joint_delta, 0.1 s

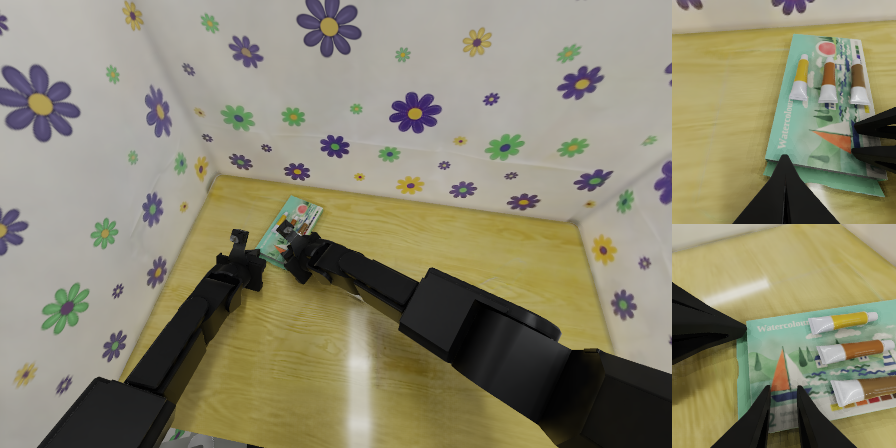R joints -24 -2 59 -48 -19 7 12, 523 138 29, 45 64 -62, 82 -57 -1, 20. L joints -2 -17 -16 72 14 -4 -11, 519 210 31, 79 -22 -57, -27 -96 -1, 0. Torso joints 0. Base. Camera 214 28 678, 51 -1 -86, 0 -100 1

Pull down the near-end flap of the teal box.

R500500501497500498519500 L500501500491500499507500 B500500500
